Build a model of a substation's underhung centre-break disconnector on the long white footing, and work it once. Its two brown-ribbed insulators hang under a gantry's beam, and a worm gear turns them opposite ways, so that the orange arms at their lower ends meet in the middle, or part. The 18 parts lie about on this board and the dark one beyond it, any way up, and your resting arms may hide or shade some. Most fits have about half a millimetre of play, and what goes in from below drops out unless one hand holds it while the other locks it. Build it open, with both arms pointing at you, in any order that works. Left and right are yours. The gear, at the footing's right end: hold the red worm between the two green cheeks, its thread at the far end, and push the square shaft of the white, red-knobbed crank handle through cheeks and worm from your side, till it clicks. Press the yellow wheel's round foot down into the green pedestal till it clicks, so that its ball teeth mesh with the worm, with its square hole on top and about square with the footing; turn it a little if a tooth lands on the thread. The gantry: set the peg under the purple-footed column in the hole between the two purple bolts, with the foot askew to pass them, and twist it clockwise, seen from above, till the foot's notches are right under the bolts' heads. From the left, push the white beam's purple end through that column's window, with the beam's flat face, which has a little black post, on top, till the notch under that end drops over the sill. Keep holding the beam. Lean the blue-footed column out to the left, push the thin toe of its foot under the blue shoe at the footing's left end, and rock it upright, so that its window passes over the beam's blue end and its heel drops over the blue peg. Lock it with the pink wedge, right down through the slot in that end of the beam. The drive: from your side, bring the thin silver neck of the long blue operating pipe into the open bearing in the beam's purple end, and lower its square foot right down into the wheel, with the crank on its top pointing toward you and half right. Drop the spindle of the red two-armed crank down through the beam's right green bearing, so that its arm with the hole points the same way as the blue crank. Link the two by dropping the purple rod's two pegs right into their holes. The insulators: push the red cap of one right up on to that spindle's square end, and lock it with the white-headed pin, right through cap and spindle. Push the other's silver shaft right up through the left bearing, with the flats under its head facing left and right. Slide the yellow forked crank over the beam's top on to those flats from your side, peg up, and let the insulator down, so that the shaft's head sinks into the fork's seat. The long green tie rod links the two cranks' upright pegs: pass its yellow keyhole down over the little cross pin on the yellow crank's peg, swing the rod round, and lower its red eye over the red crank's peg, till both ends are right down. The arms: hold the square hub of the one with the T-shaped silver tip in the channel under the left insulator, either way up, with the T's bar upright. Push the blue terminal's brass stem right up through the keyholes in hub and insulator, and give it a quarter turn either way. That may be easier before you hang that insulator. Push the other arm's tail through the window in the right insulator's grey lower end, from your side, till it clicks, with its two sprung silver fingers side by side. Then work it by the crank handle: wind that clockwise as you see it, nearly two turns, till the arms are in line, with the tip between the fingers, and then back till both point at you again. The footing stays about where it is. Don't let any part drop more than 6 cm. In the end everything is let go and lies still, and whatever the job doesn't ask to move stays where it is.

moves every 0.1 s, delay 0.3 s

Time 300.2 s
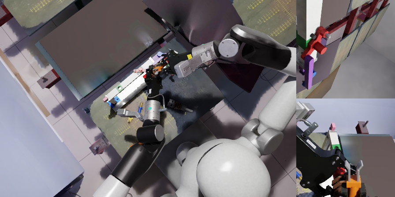C586 R512726297419557485460465585015e639713293 L507743299506532594443423530038e463698173

R503508502 L490490503503498501490
R502508502 L490490503503498501490
R502509502 L491490503503498500490
R503509502 L491490503503497500490
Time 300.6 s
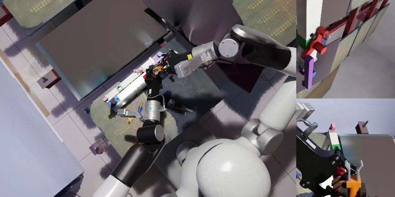C586 R512726297419557485460465585015e640713293 L507743299506532595443423530038e463698173

R503509502 L491490503502497500490
R501505500 L491490503502498500490
R499502498 L491490504503498501490
R497499496 L490490504503498501490
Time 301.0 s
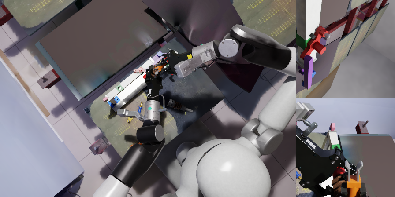C586 R512726297419557485460465585015e639713293 L507743299506532595443424530038e463698173

R497496494 L491490503503498501490
R499497494 L493492503502498500490
R500499494 L494493503
R501500494 L494494502
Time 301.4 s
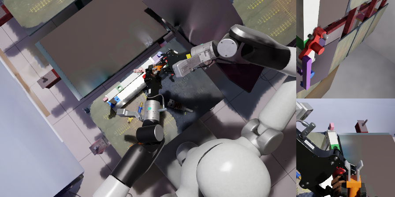C586 R511725297420558486461466586015e638712293 L506742299505531595443423529038e463698173

R501501494 L494494502
R501501494 L494494502
R501501494 L494495502
R501501494 L494495502
R501501494 L494495502
R501501494 L494495502
R501501494 L494495502
R501501494 L495495502
R501502494 L495495502
R501502494 L495496502
R501502494 L496496502
R501502494 L496496502
R501502494 L496496502
R501502494 L496496502
R501502494 L496496502
R502502494 L496496502
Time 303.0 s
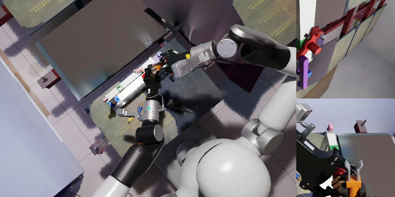C586 R511724297420558487461466586015e638711293 L506741299505531595442423528038e463698172

R502502494 L496496502
R501502494 L496496502
R501501497500499499490 L498498501
R500500500500500500490 L500500500500500500490
hold
R501501499499500500514
R501501499499500500505
hold
R500497497 L505507498
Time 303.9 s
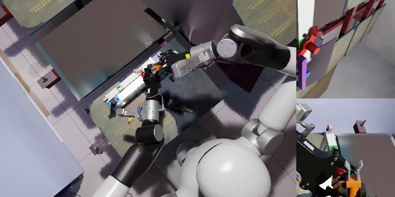C586 R510724297420558487461465586016e638711293 L506741299505530595442423527038e463698172

R500497497 L505506498
R500497497 L503505498
R499497497 L502503499
R499497498 L501503499
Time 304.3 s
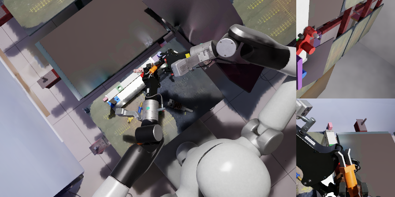C586 R511725298420559487462467586020e638711293 L505740300504530595442423527038e463698172

R500498499 L501503499
L501503499
L501503499
L501503499
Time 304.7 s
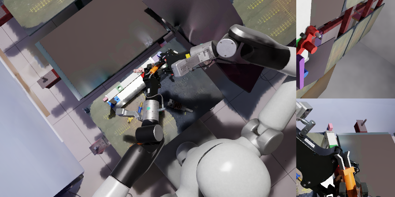C586 R511725297420558487461467586020e638711293 L506740299505530595442423527038e463698172

L500502500
hold
hold
R500499499501500500481
R500500500500500500481
R500500500500500500490
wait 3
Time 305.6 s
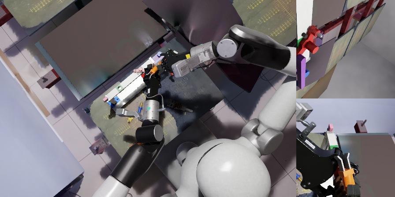C586 R511725297420558487461466586000e638711293 L506740299505530595442423527038e463698172

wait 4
R500500500500500500528
R500500500500500500528
R500500500500500500522
R500501500500500500505
hold
hold
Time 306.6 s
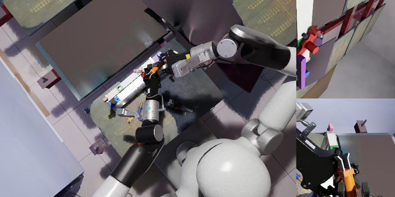C586 R511725297420558487461466586028e638711293 L506740299505530595442423527038e463698172

hold
R500501500501496500500
R500503500503491501500
R500504502503490501500
R501505502503491500500
R500504502503491500500
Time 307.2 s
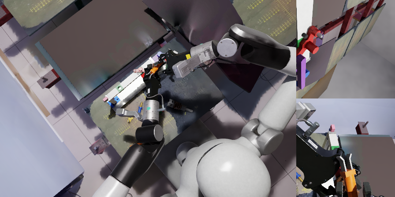C586 R511725297420558483456464582028e637711293 L506740299505530595442423527038e463698172

R500504501502491501500
R497506501501495500500
R494507500
R496504499
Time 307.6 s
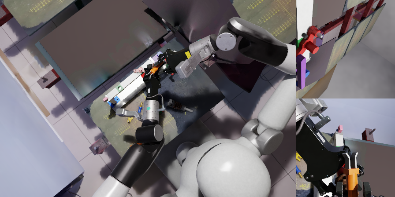C586 R511726297422557474445459573028e636712294 L506740299505530595442423527038e463698172

R496504499
R495505498
R496505498
R496504498
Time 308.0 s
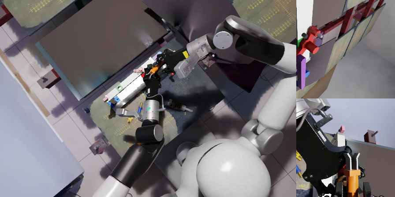C586 R510727297423558474445459573028e634712294 L506740299505530595442423527038e463698172

R494505498
R495505497
R498503498
hold
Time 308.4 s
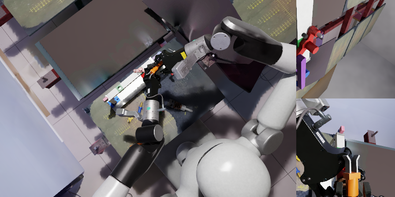C586 R508729296423558474445459573028e633712295 L506740299505530595442423527038e463698172

hold
hold
R500501500500500500472
R500501500500500500472
R500500500500500500484
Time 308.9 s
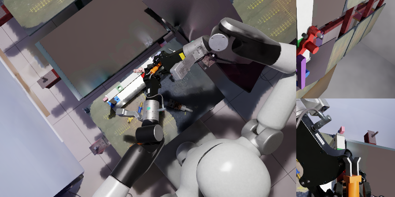C586 R507730296423558473444459573028e633711295 L506740299505530595442423527038e463698172

R500500500500500500485
R500500500500500500485
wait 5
R499492498497501505490
R499483496494501510490
R501484499492502513490
R502489501491503514490
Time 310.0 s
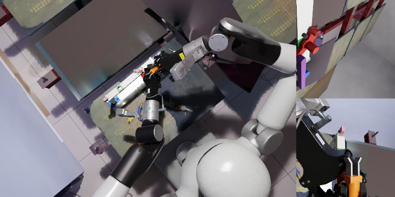C586 R507728295421556473446459574016e634713295 L506740299505530595442423527038e463698172

R503494502490502515490
R504494503490502515490
R504496504490503514490
R504495503490503514490
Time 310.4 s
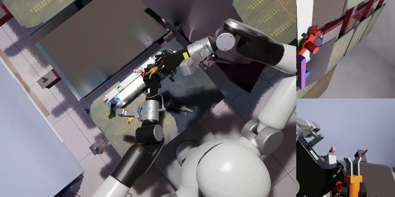C586 R507722295411534469456458580016e640719295 L506740299505530595442423527038e463698172

R505497503490502515490
R505499504490502515490
R505502505490503514490
R506503505490503514490
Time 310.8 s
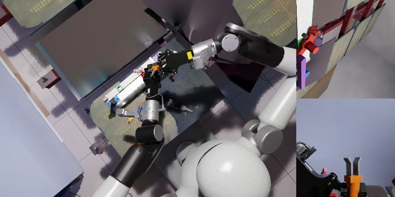C586 R508719296405509469468462587016e645727294 L506740299505530595442423527038e463698172

R506504505490502514490
R506504505490502514490
R503505503494501507490e501511500
R501505501e501507500
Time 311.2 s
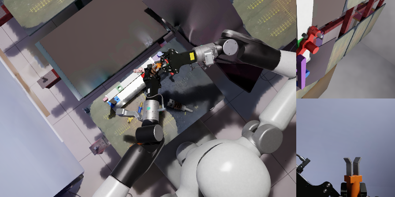C586 R510718297405484473479468592016e649732293 L506740299505530595442423527038e463698172

hold
hold
hold
hold
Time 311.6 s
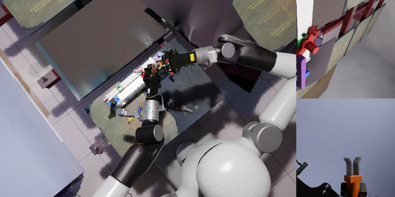C586 R511720298406476475482472594016e649735293 L506740299505530595442423527038e463698172

R501503501501501501490
R501505502
R501507502
R501508503
R501505503
R501505503
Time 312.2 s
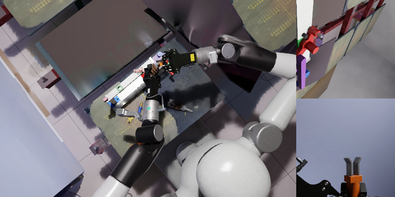C586 R511721298406476475483471594016e649735293 L506740299505530595442423527038e463698172

R501506503
R501505502
R500503501
hold
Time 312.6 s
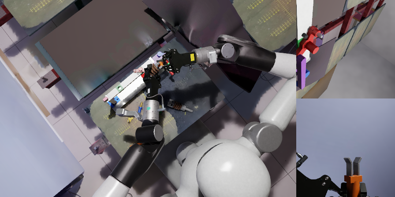C586 R511723299406475475483471594016e649736293 L506741299505530595442423527038e463698172

hold
R501504501
R501507502
R501508502
R501508502
